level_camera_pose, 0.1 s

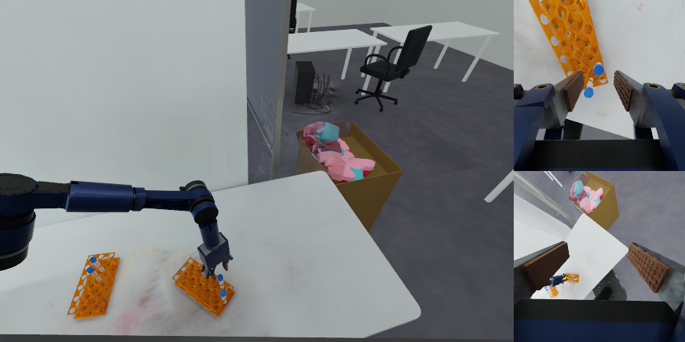R 502 261 228, -2 82 57, 79 36 -50, 75. L -126 818 373, 0 100 0, 75 0 66, 42. Base. Camera 972, 0 68 73, 100 0 0
R625565307498582557579536450075 L469705343500600500575500566042 B500500500

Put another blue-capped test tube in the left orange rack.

L468705344500600501575500566043
